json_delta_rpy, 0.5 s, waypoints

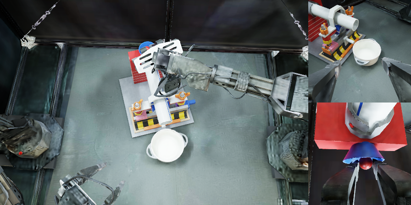R 279 67 223, 61 35 -71, -51 86 0, 18. L -122 139 233, 72 -62 -31, -64 -77 3, 59. Camera -180 24 943, 36 2 -93, 5 -100 0

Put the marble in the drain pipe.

{"right": {"position": {"x": 1.9, "y": 1.0, "z": 4.3}, "rotation": {"roll": 0.5, "pitch": -0.4, "yaw": 0.0}, "grip": 0.09}, "left": {"rotation": {"roll": 0.1, "pitch": -0.1, "yaw": 0.0}, "grip": 1.00}}
